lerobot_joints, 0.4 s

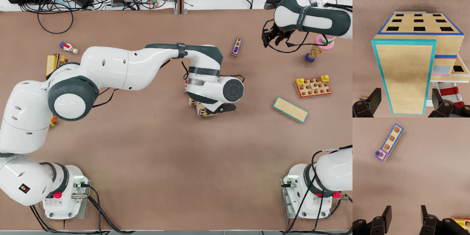R joints 1 11 11 -115 -2 127 1, 577 -397 205, 0 1 -100, 22 -98 -1, 50. L joints -36 52 -44 -81 71 111 72, 400 -123 125, 49 6 -87, -14 99 -1, 82. Camera -89 23 1038, 35 1 -94, 0 -100 -1
{"right_j1.pos": 1.4, "right_j2.pos": 11.2, "right_j3.pos": 10.8, "right_j4.pos": -114.6, "right_j5.pos": -1.8, "right_j6.pos": 126.7, "right_j7.pos": 1.4, "right_grip.pos": 56, "left_j1.pos": -36.1, "left_j2.pos": 52.3, "left_j3.pos": -44.4, "left_j4.pos": -80.6, "left_j5.pos": 71.2, "left_j6.pos": 111.3, "left_j7.pos": 71.5, "left_grip.pos": 92}

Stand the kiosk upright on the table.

{"right_j1.pos": 1.4, "right_j2.pos": 11.2, "right_j3.pos": 10.8, "right_j4.pos": -114.6, "right_j5.pos": -1.8, "right_j6.pos": 126.7, "right_j7.pos": 1.4, "right_grip.pos": 56, "left_j1.pos": -36.0, "left_j2.pos": 51.4, "left_j3.pos": -45.1, "left_j4.pos": -80.9, "left_j5.pos": 70.7, "left_j6.pos": 110.4, "left_j7.pos": 71.7, "left_grip.pos": 91}
